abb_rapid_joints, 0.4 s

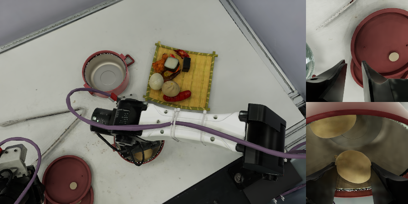R joints 49 119 97 -71 0 60, 219 -5 69, -1 -3 -100, -17 -98 3, 48. L joints 2 75 48 -39 9 17, 263 300 81, 40 -13 -90, -30 -96 1, 24. Camera 158 2 775, 23 -14 -96, -48 -88 1
T_ROB_R: MoveAbsJ [49.4,118.6,96.7,-70.6,0.5,59.9], vmax, fine, tool0;
T_ROB_R: g_MoveTo 47.8;
T_ROB_L: MoveAbsJ [2.2,74.8,47.7,-39.4,9.1,17.0], vmax, fine, tool0;
T_ROB_L: g_MoveTo 23.9;

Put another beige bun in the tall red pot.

T_ROB_R: MoveAbsJ [48.8,119.6,94.2,-66.5,-0.1,58.8], vmax, fine, tool0;
T_ROB_R: g_MoveTo 62.1;
T_ROB_L: g_MoveTo 23.5;
